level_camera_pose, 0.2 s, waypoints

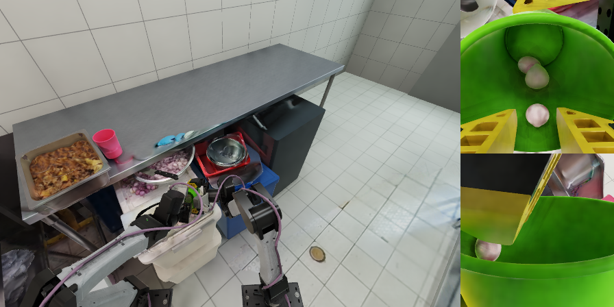R -173 736 466, -100 5 0, -4 -82 57, 90. L -184 725 417, 10 66 74, 99 0 -14, 29. Camera 877, 1 71 70, 100 -1 0
R457684366400505500496418557090 L454681354510566574599500486029

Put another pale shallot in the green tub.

R457684366400505500496418557049 L454681354510566575599500486034
